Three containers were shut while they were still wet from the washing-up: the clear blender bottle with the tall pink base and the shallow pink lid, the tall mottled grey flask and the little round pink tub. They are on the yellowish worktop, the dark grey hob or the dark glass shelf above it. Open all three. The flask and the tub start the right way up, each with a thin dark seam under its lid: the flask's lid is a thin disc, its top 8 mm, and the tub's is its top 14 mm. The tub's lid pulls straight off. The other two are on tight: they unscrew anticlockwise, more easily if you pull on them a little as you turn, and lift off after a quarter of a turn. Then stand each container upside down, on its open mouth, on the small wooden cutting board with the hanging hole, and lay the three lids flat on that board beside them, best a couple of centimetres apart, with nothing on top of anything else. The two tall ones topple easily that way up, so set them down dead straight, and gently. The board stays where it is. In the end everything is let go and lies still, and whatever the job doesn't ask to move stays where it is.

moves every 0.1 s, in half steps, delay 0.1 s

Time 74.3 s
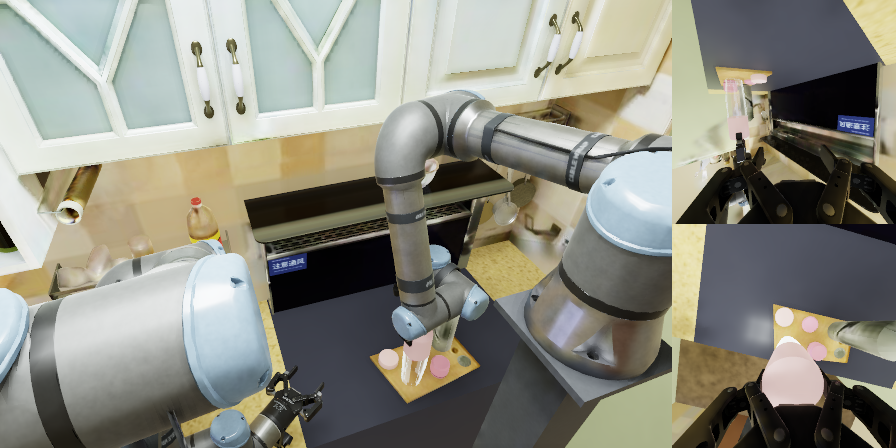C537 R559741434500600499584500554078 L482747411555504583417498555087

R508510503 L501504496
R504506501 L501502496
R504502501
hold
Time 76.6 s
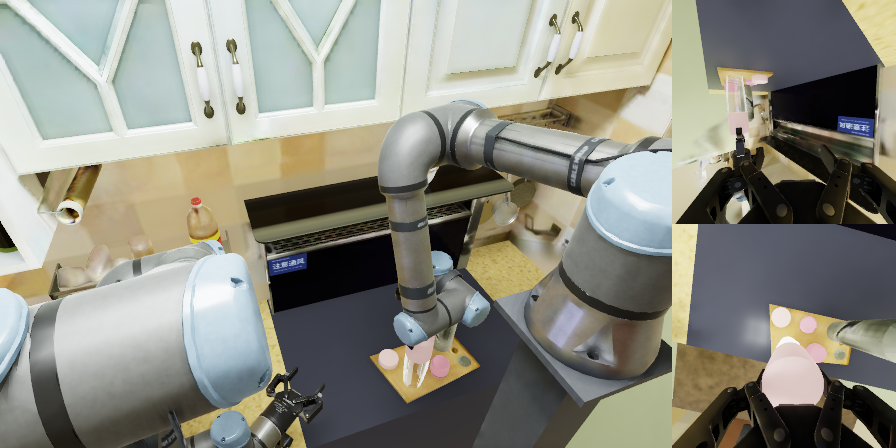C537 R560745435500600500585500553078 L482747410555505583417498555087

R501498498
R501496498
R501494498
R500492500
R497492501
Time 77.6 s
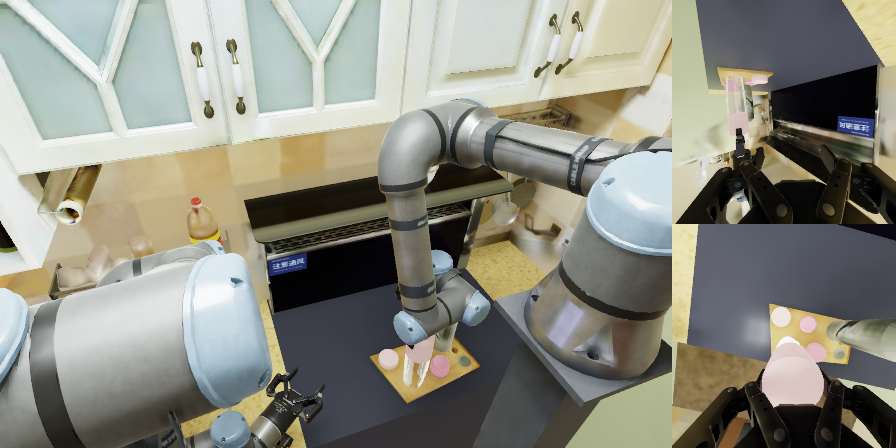C537 R560744434500600500585500553078 L482747410555505583417498555087

R497502501500500500510
R497502501500500500510
R497502501500500500510
R499488502500500500510
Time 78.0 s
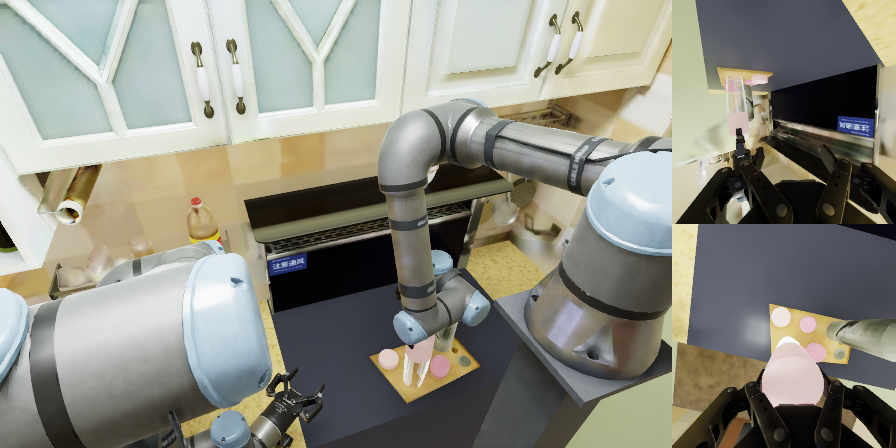C537 R560744434500600500585500553083 L482747410555505583417498555087

R500474500
R500460500
R500450500
R497438501
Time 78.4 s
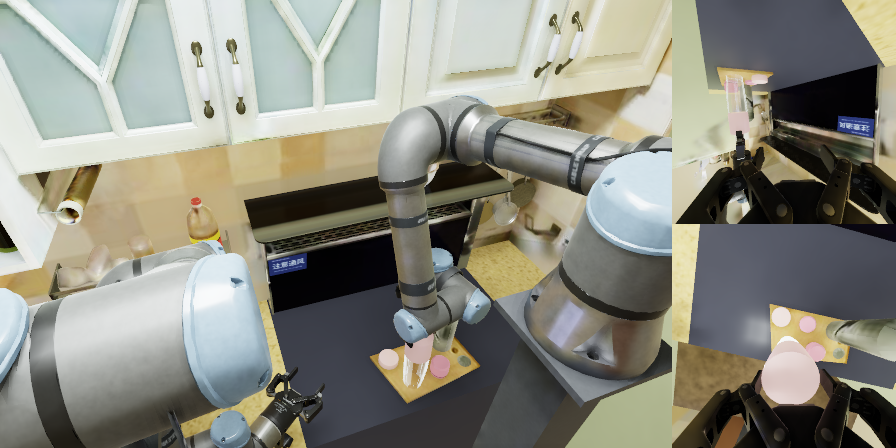C537 R560742434500600500585500553087 L482747410555505583417498555087

R499428502
R497408501
R499392502
R499390502
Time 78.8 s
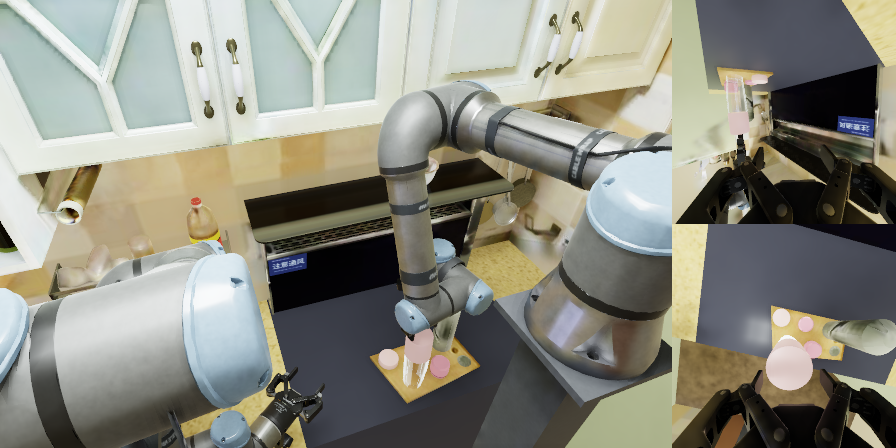C537 R560734434500600500585500553087 L482747410555505583417498555087

R500394500
R500422500
R500448500
R500470500
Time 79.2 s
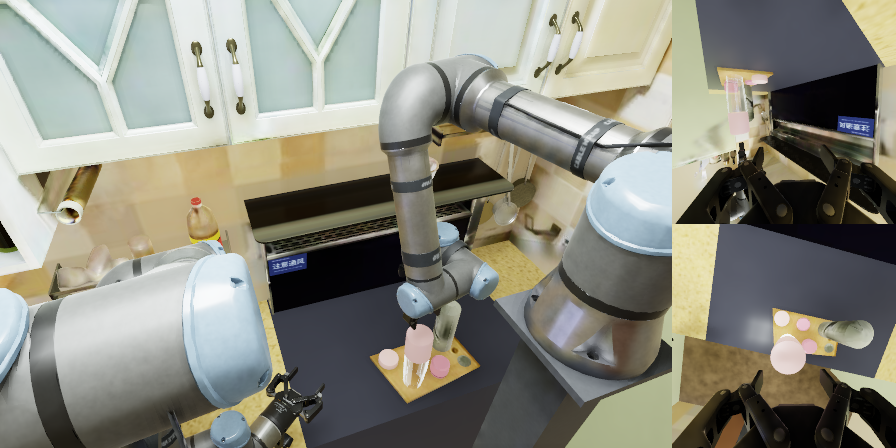C537 R560722434500600500585500553087 L482747410555505583417498555087

R500486500
R499494502
hold
hold
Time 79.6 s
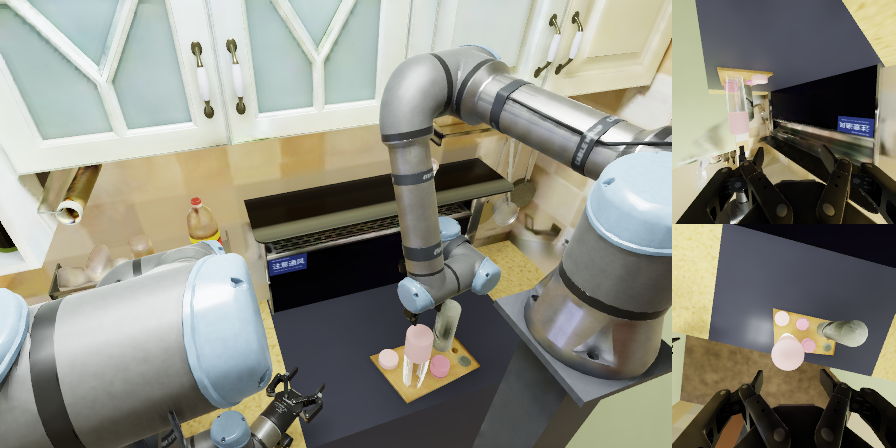C537 R560718434500600500585500553087 L482747410555505583417498555087

R500506500
R500506500
R500506500
R500506500
R500506500
R500506500
R500506500
R501506498
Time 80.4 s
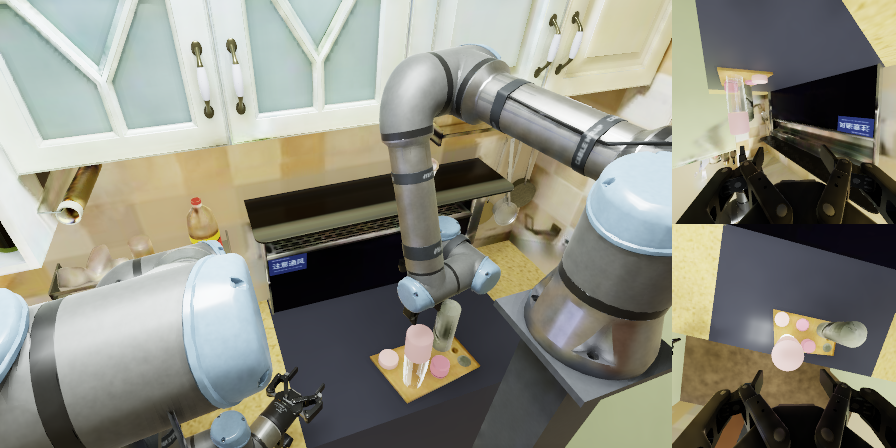C537 R560718435500600500585500553087 L482747410555505583417498555087

R501504498
hold
hold
hold
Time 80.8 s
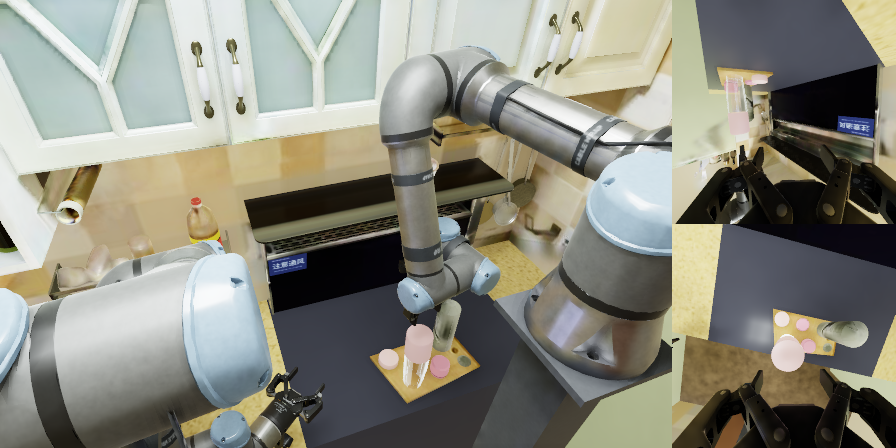C537 R560719435500600500585500553087 L482747410555505583417498555087

hold
hold
hold
hold
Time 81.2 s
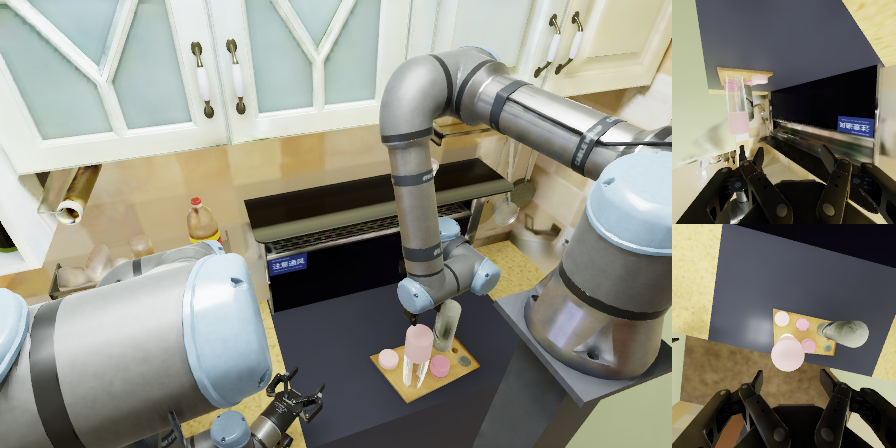C537 R560719435500600500585500553087 L482747410555505583417498555087

hold
hold
hold
hold
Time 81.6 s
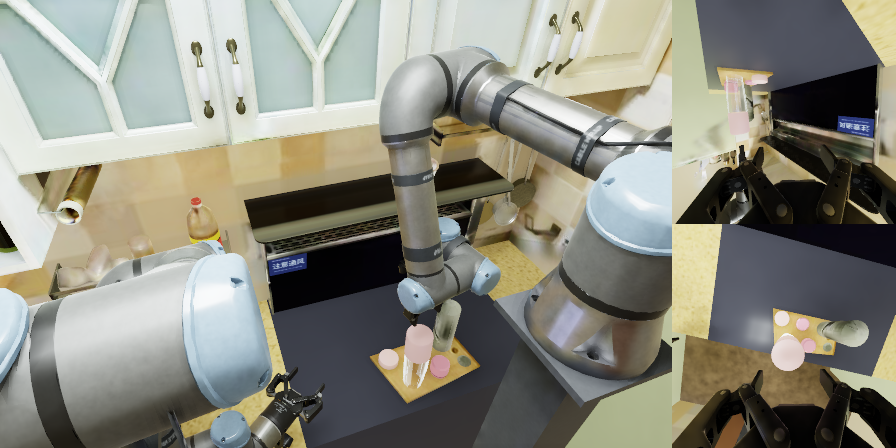C537 R560719434500600500585500553087 L482747410555505583417498555087

hold
hold
hold
hold
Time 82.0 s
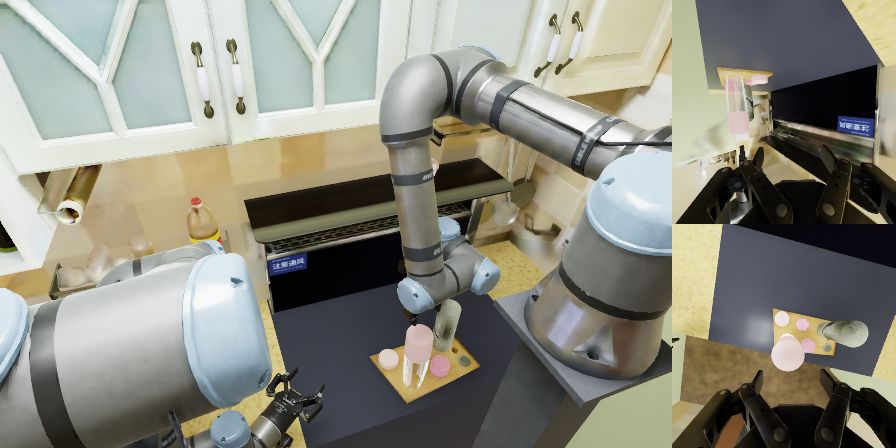C537 R560719435500600500585500553087 L482747410555505583417498555087

done
